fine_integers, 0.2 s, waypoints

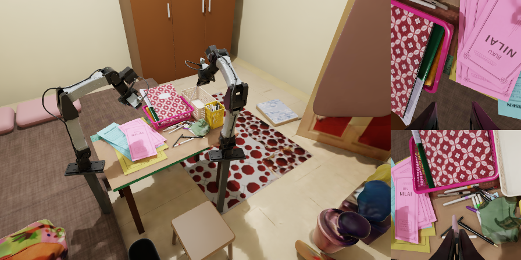R 275 -267 325, 32 50 -80, 27 -86 -43, 5. L 215 106 252, 31 -26 -91, -59 70 -40, 29. Camera -866 -114 951, 76 -9 -65, -12 -99 0
27520,-26717,32480,-25778,-2507,-5297,533,21506,10621,25242,-10179,27022,-5270,2919

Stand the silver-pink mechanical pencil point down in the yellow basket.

27919,-34635,32307,-27607,-1092,-7252,64,23683,13017,25456,-13681,25874,-5863,2974
